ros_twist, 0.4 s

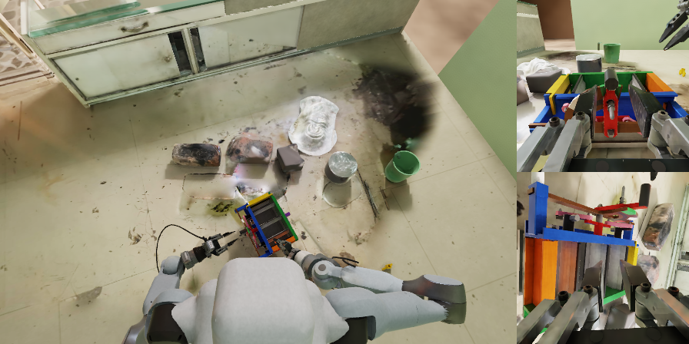R 274 -83 246, 53 53 -66, 50 43 75, 19. L 304 98 217, 46 -89 -1, -89 -46 -1, 33. Camera 46 15 1509, 41 -2 -91, 0 -100 2

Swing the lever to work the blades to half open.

right_twist: {linear: {x: 0.000, y: 0.000, z: 0.000}, angular: {x: 0.00, y: 0.00, z: 0.00}}
right_gripper: {position: 0.020}
left_twist: {linear: {x: 0.005, y: -0.011, z: -0.003}, angular: {x: -0.02, y: -0.01, z: -0.02}}
left_gripper: {position: 0.026}
